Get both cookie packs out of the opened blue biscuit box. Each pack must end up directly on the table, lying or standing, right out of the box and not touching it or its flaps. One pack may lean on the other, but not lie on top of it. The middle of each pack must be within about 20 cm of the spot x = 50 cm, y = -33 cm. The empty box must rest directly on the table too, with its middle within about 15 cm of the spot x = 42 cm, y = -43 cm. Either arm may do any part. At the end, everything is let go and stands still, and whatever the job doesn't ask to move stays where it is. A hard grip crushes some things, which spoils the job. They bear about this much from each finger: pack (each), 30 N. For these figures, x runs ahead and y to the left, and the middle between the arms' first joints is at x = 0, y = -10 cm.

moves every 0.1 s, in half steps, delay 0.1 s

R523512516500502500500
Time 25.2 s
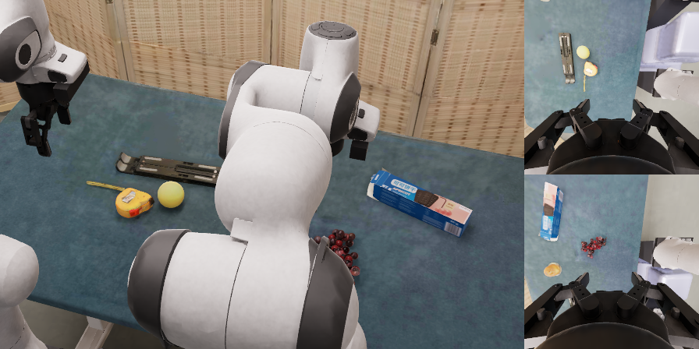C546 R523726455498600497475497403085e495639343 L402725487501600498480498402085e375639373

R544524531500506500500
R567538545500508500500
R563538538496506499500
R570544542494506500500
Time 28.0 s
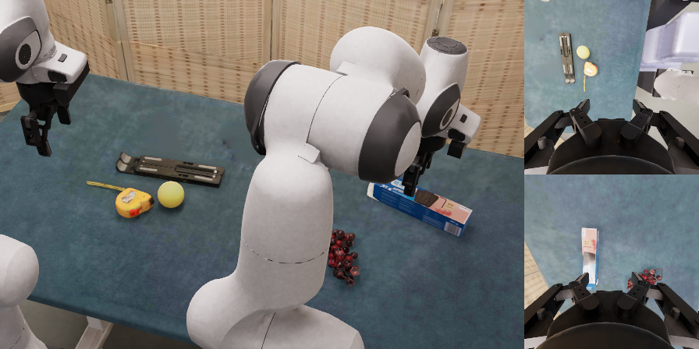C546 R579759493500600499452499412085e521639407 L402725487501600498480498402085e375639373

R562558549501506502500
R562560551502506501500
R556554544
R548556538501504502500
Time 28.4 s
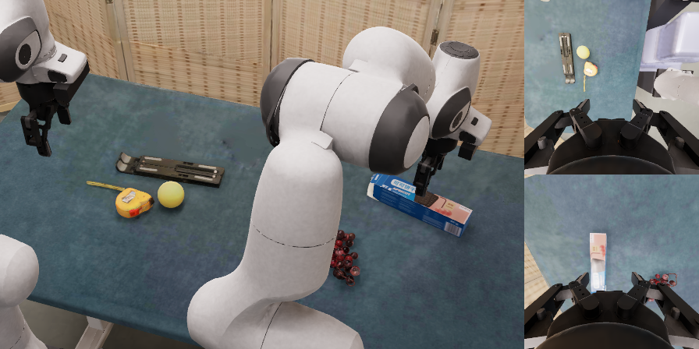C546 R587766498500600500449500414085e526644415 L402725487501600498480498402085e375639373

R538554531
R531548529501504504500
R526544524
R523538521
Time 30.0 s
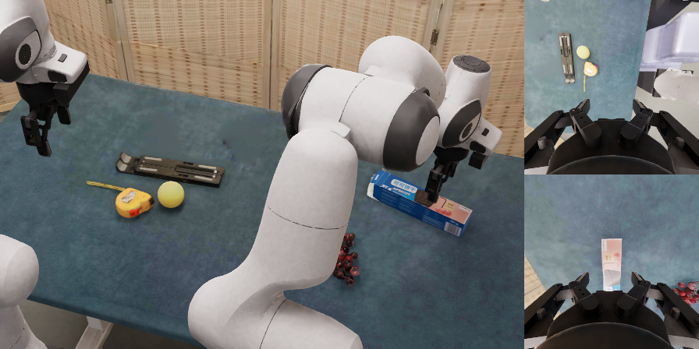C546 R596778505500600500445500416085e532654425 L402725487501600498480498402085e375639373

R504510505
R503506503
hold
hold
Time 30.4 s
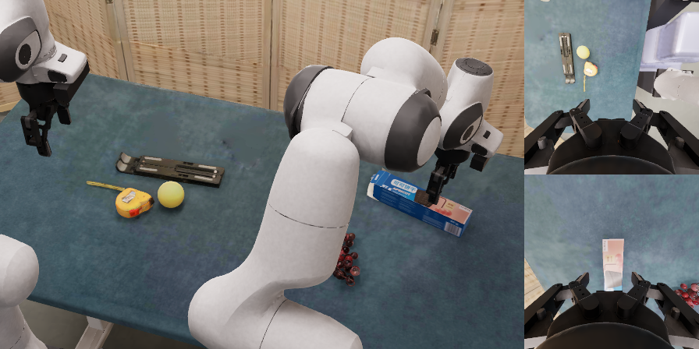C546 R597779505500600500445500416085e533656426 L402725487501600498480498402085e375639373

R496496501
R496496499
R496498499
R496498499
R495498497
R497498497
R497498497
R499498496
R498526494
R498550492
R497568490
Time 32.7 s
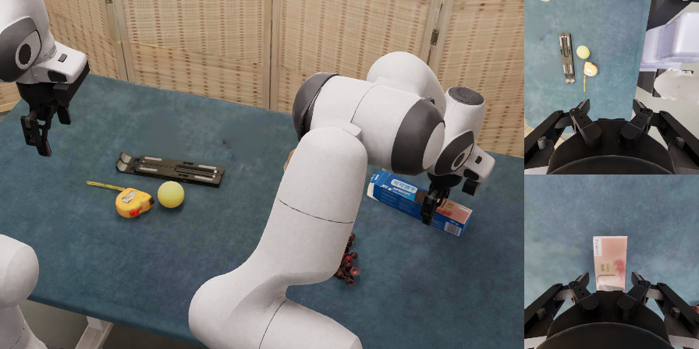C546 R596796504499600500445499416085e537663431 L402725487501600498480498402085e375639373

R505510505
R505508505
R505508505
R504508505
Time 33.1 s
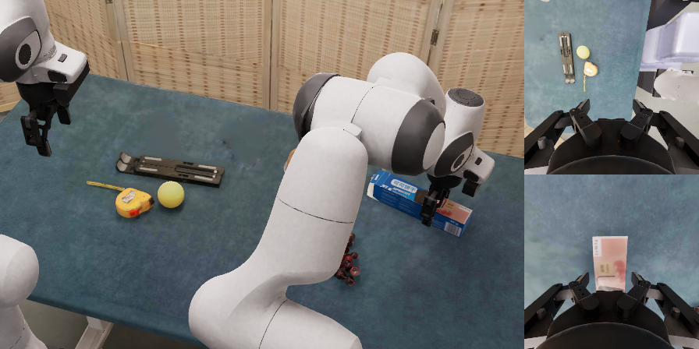C546 R596796504499600500445500416085e537663432 L402725487501600498480498402085e375639373

R504506505
R504504505
R501502504
hold
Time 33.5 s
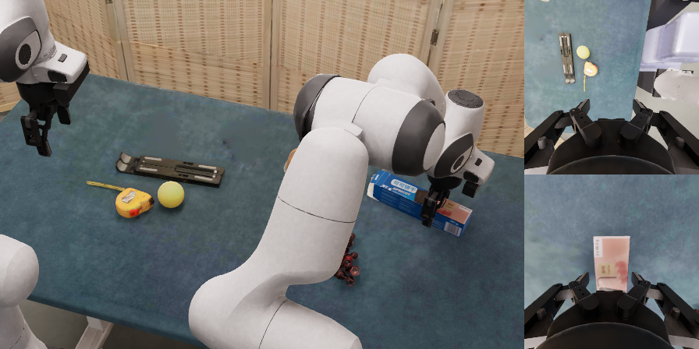C546 R596797504500600500446500416085e537664432 L402725487501600498480498402085e375639373

hold
hold
hold
R499498498500500500460
R499498498500500500460
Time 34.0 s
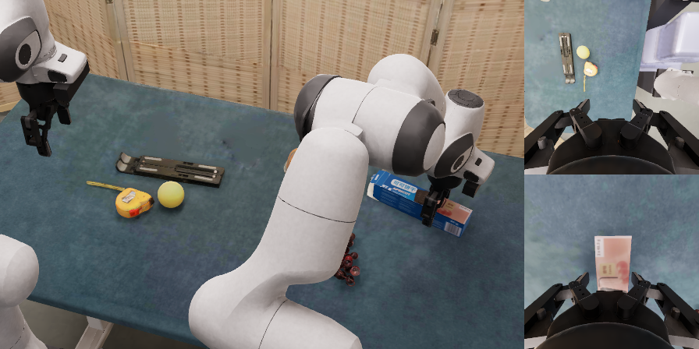C546 R596797505500600500446500416084e537664432 L402725487501600498480498402085e375639373

R499498498500500500460
R499498498500500500460
R499498498500500500460
R499498498500500500460
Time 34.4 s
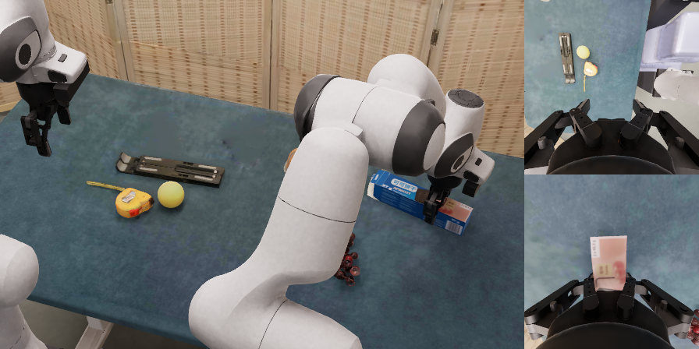C546 R596797505500600500446500416048e537664432 L402725487501600498480498402085e375639373

R499498498500500500460
R499498498500500500460
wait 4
R500482500
R500466500
R464440490494490493490
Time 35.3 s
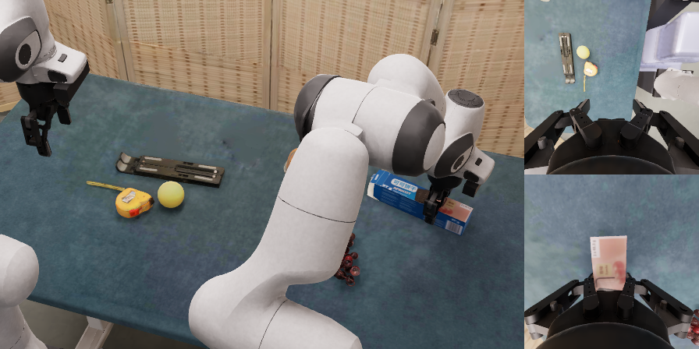C546 R596797505500600500446500416047e537663432 L402725487501600498480498402085e375639373

R429418479489478484490
R399420475486472479490
R382430472485474477490
R379444470485478477490
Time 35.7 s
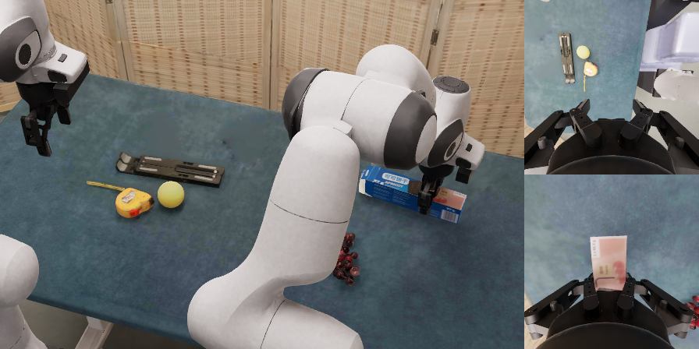C546 R590789506505600498455501411047e531658430 L402725487501600498480498402085e375639373

R391458475489480476490
R401466482491482476490
R409470489493482477490
R439478490495490483490
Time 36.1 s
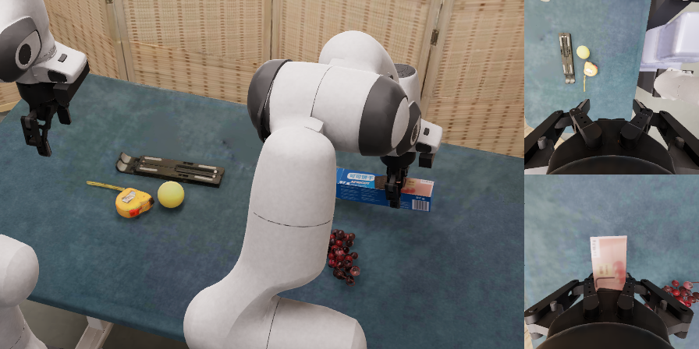C546 R572784505514599494467499406047e521651426 L402725487501600498480498402085e375639373

R440476494497492482490
R439476497496492480490
R427474500496490478490
R439476497497494482490
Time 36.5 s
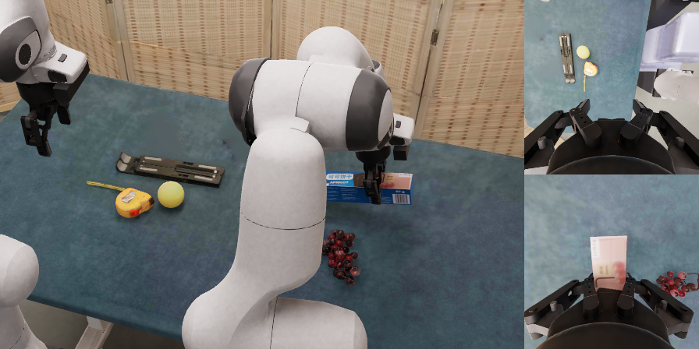C546 R562782507521598493474499404047e515649425 L402725487501600498480498402085e375639373

R432476496497496482490
R431474493494500481490
R425472492494500479490
R443474491497502482490
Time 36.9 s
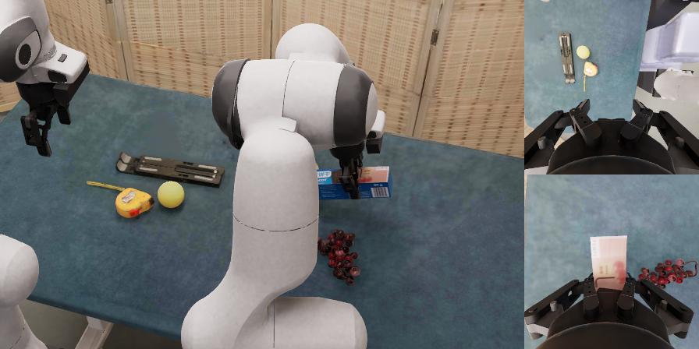C546 R550781509527596493478499403047e509648425 L402725487501600498480498402085e375639373

R438474495497502482490
R437476497496504480490
R429474500495504476490
R421468506495504468490
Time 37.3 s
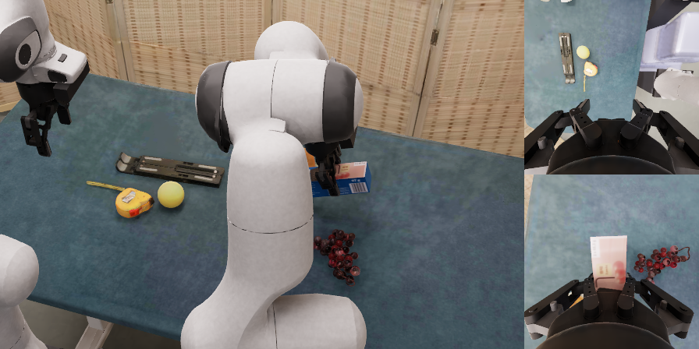C546 R539780510532594491478498402047e504647424 L402725487501600498480498402085e375639373

R417462515495504460490
R432462517495504462490
R454462520496504455490
R477464521494502450490
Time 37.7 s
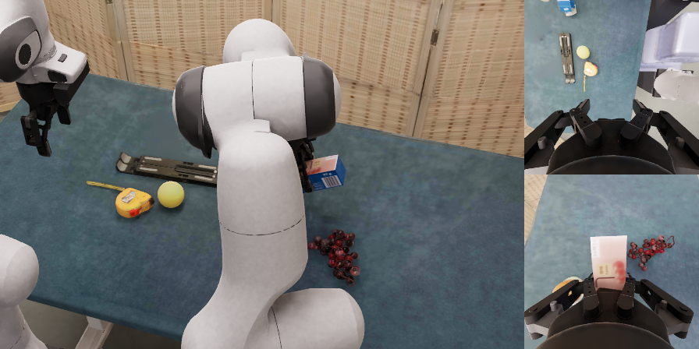C546 R525776510544589488478497402047e497647424 L402725487501600498480498402085e375639373

R521476515495504454490
R549486511497504461490
R576486505498504465490
R593478498499504467490
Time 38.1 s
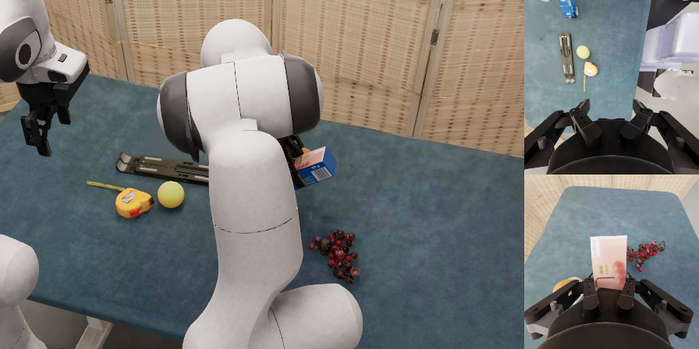C546 R524773510557581484478496403047e493649425 L402725487501600498480498402085e375639373

R600470494500502471490
R598466493503502474490
R597468489503502480490
R598472480504502484490
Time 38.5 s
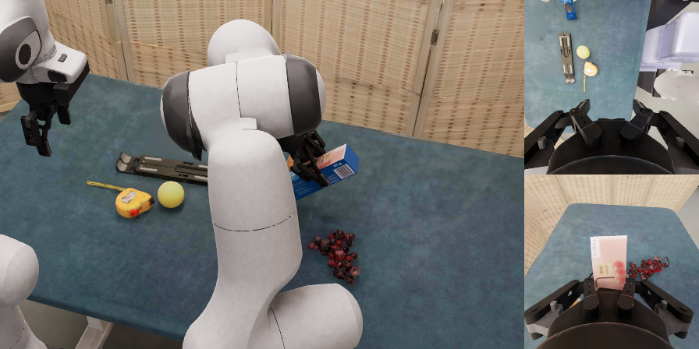C546 R537771509564575482477497403047e494650426 L402725487501600498480498402085e375639373

R601474475503502489490
R602474473504500493490
R602476471506498498490
R600478471505496503490
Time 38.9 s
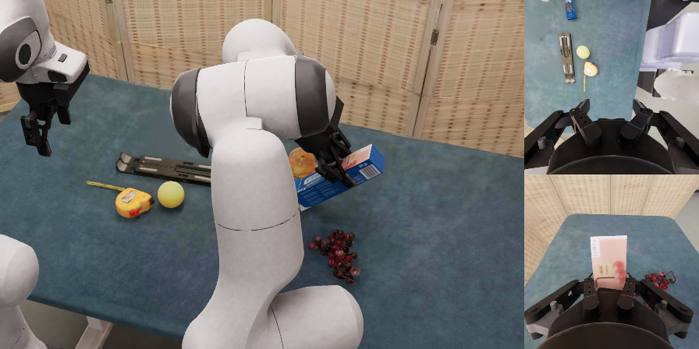C546 R551769506567572481475497403047e497649426 L402725487501600498480498402085e375639373

R586480473505496503490
R574484475506496507490
R559488479506496507490
R547490482506494507490
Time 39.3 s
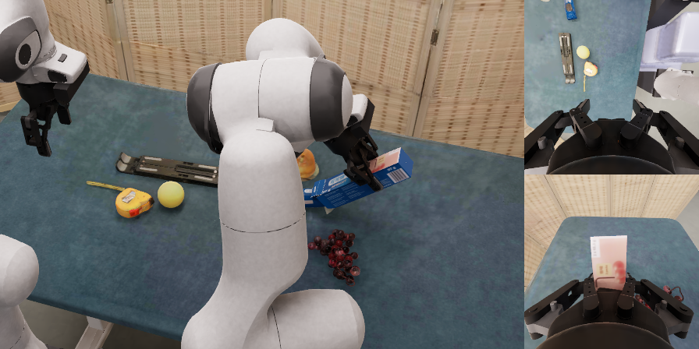C546 R564769503563575482474498403047e502647424 L402725487501600498480498402085e375639373

R539492483504496507490
R531492485504496505490
R525492487504496505490
R521492486503498503490
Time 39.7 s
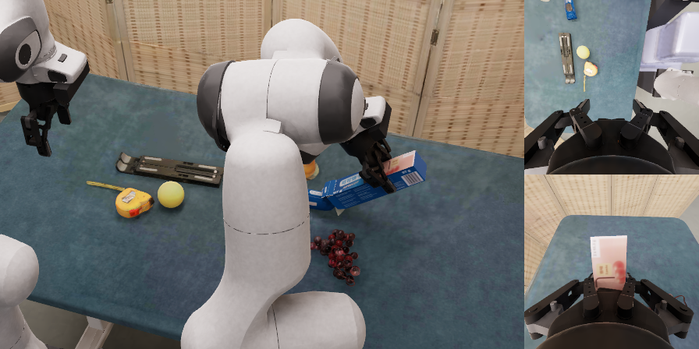C546 R570769502560578483476498403047e505646423 L402725487501600498480498402085e375639373

R519492486503498503490
R519492486504498505490
R519494486504500505490
R515494485
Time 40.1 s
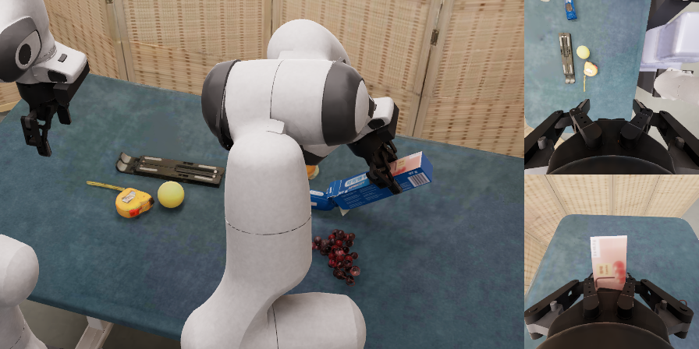C546 R572769502559579485477499403047e507646423 L402725487501600498480498402085e375639373

R509492487
R501492489
R497492490
R497492490
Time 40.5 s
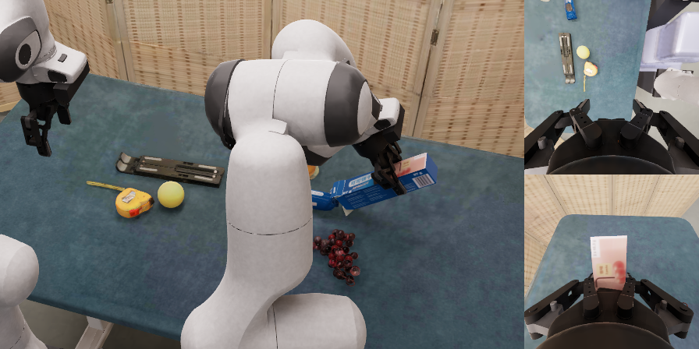C546 R574769501558580485476499403047e508646422 L402725487501600498480498402085e375639373

R497494490
R497494490
R498494492
R496496495
hold
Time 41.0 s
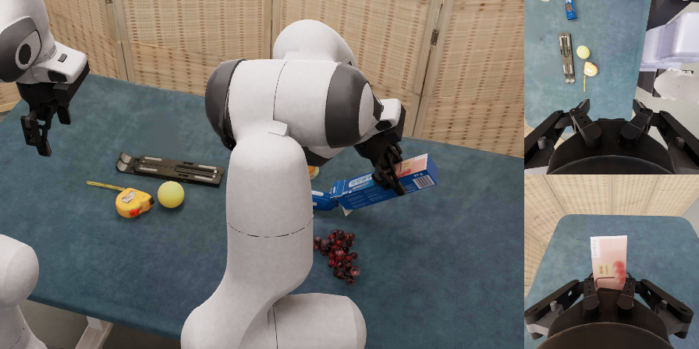C546 R574768500557581485476499403047e508645421 L402725487501600498480498402085e375639373

hold
hold
hold
R503502503
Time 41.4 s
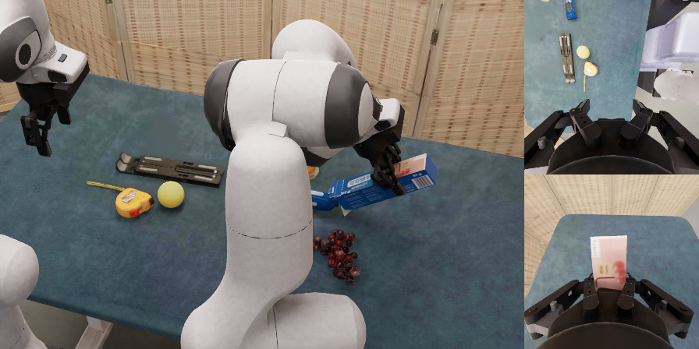C546 R573768500557581486476499403047e508645420 L402725487501600498480498402085e375639373

R505502503
R504502501
R505502503
R503502503
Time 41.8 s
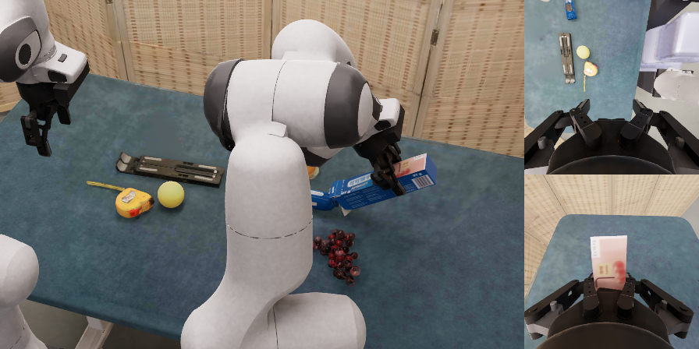C546 R574768500557581485476499403047e508645420 L402725487501600498480498402085e375639373

R503502503
R503502503
R513510482506512507490
R526518461512526513490
R533526443518536520490
R539532433521542523490
R533532428524546524490
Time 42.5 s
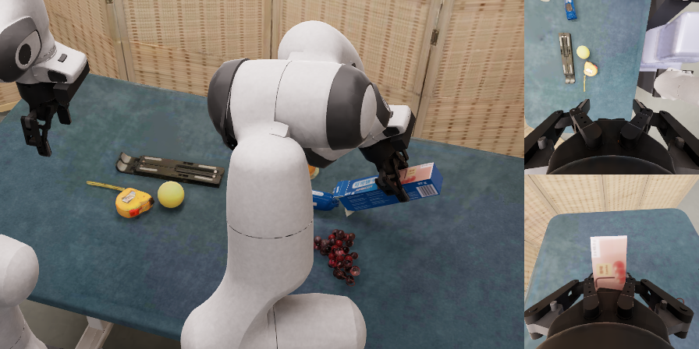C546 R577770495551584483466502406047e510645420 L402725487501600498480498402085e375639373

R523530429526546526490
R512528432526546526490
R504526434526546526490
R497524438526546526490
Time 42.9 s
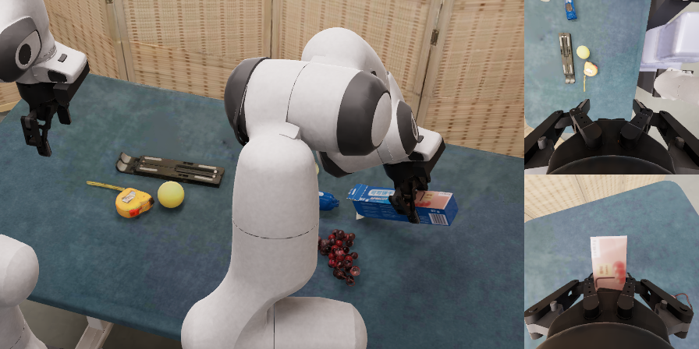C546 R582776486536591482445506417047e514644419 L402725487501600498480498402085e375639373

R492526442526544526490
R485528448524544526490
R480530454525542528490
R474534462525540528490
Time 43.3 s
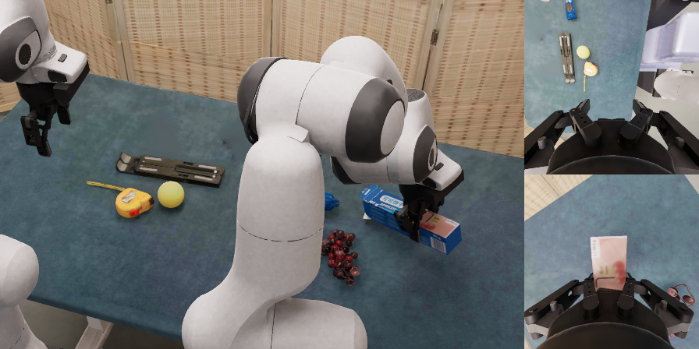C546 R584782477521597486426507434047e518644417 L402725487501600498480498402085e375639373

R470538469526540526490
R464540477524536524490
R460538484520532519490
R462534492515526516490
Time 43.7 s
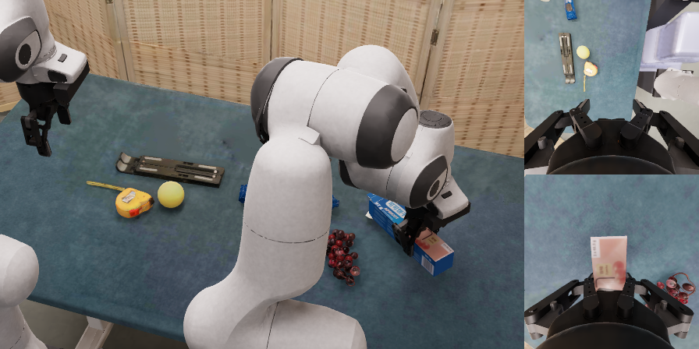C546 R581788473507600494413503452047e522644415 L402725487501600498480498402085e375639373

R468528497512520513490
R479528500509510508490
R488526501505504505490
R494526502
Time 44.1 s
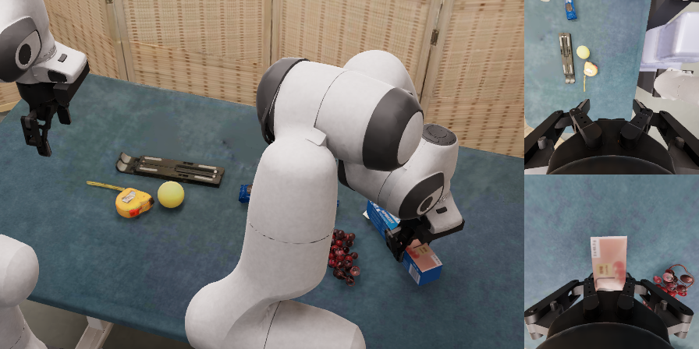C546 R577792471500600499408500461047e524644415 L402725487501600498480498402085e375639373

R495526504
R495526505
R495526505
R498520507
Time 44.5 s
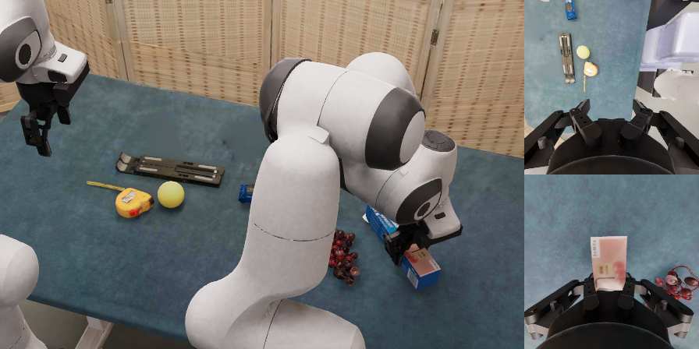C546 R576795471500600499408500462047e525646417 L402725487501600498480498402085e375639373

R498514507
R498508509
R498506509
R498504509
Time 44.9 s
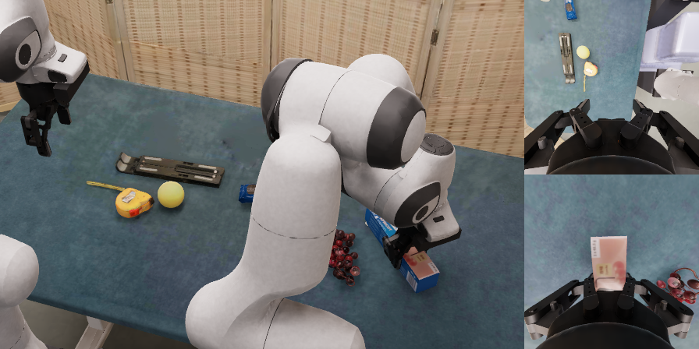C546 R576796471500600499408500462047e525646418 L402725487501600498480498402085e375639373

R498504509
R500504508
R502504506
R501502504
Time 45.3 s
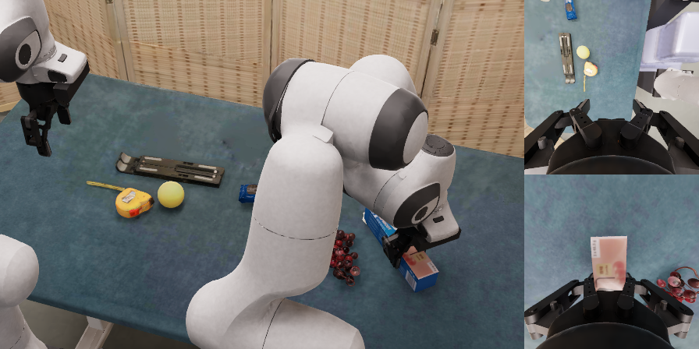C546 R576797471499600500408500461047e526647418 L402725487501600498480498402085e375639373

R501502504
R501502504
hold
hold
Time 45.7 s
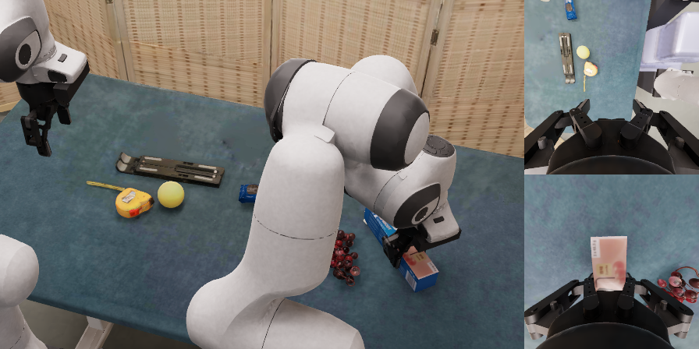C546 R576797472499600500408500461047e526647418 L402725487501600498480498402085e375639373

hold
R500498500500500500538
R500498500500500500538
R500498500500500500538
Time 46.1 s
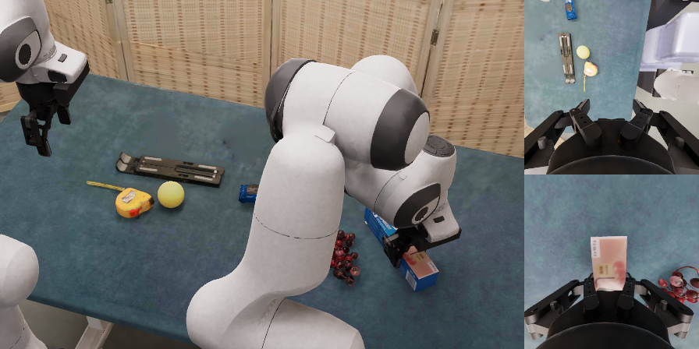C546 R576797472499600500408500461050e526647418 L402725487501600498480498402085e375639373

R499498498500500500531
R499500498500500500520
R499500498500500500509
hold
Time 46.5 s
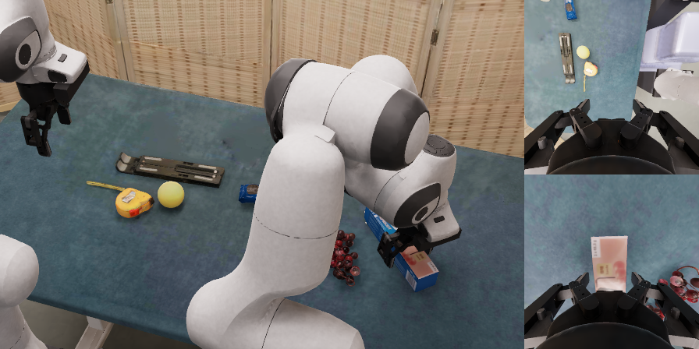C546 R576797472499600501408500461085e526647418 L402725487501600498480498402085e375639373

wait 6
R499456498
R499414498
R499372498
R495342495
R490370495
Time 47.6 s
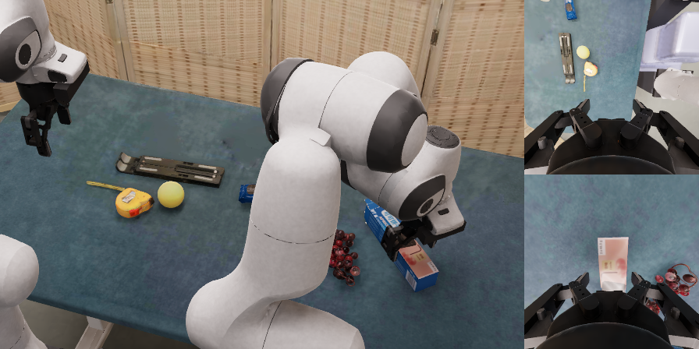C546 R578789473499600501408500460085e524644414 L402725487501600498480498402085e375639373

R487412489
R485460484
R486492479493504498500
R488504479491504498500
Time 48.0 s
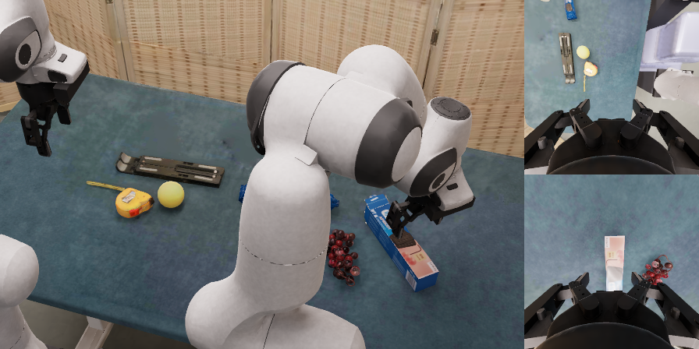C546 R578775474499600504409500460085e521638404 L402725487501600498480498402085e375639373

R489504482493504498500
R492500488496504499500
R496496493
R499492496
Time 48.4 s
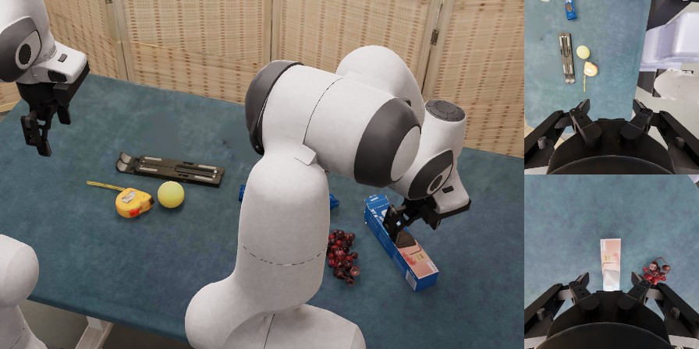C546 R576777472499600501408500461085e520638404 L402725487501600498480498402085e375639373

R501492498
R500492500
R498492501
R498494501
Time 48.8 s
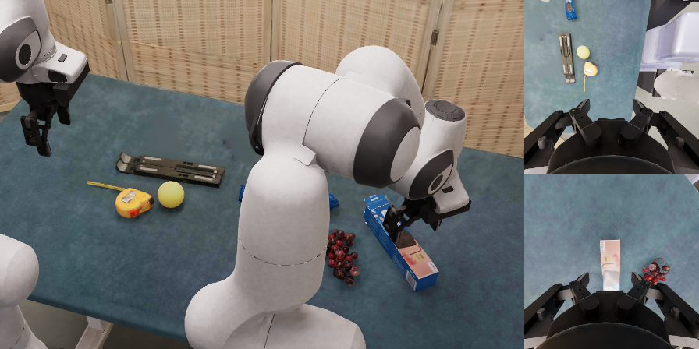C546 R576776472499600500408500461085e520638404 L402725487501600498480498402085e375639373

hold
hold
hold
hold
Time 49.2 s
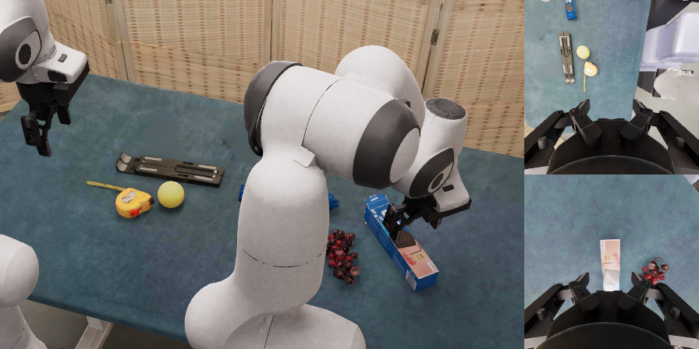C546 R576775472499600501408500461085e520637403 L402725487501600498480498402085e375639373

hold
hold
hold
hold
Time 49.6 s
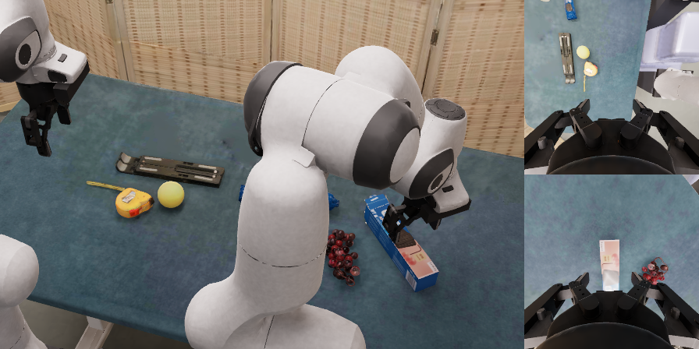C546 R576776472499600501408499461085e520637403 L402725487501600498480498402085e375639373

hold
hold
hold
hold
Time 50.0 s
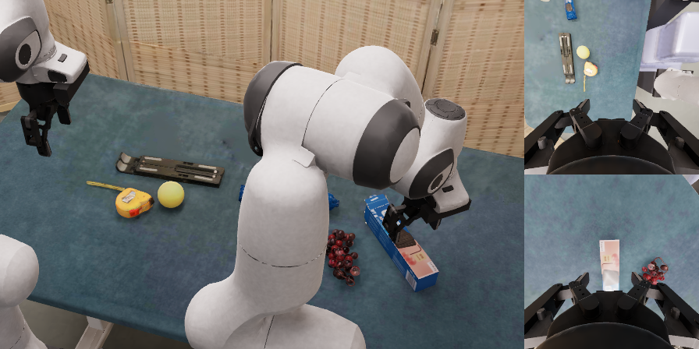C546 R576776472499600501408499461085e520637403 L402725487501600498480498402085e375639373

hold
hold
hold
hold
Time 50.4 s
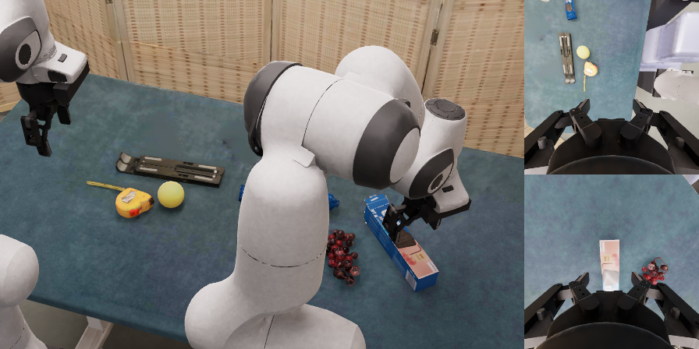C546 R576776472499600501408499461085e520637403 L402725487501600498480498402085e375639373

hold
hold
hold
hold
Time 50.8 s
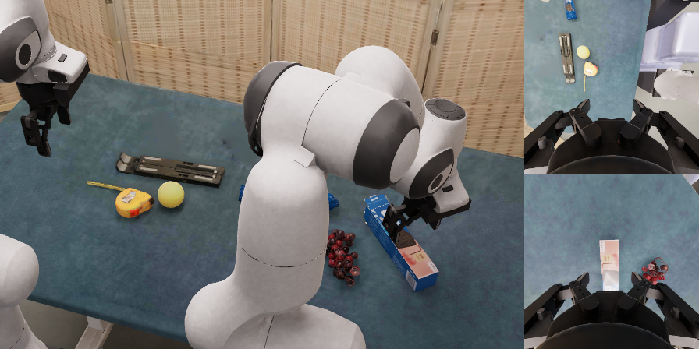C546 R576776472499600501408499461085e520637403 L402725487501600498480498402085e375639373

done
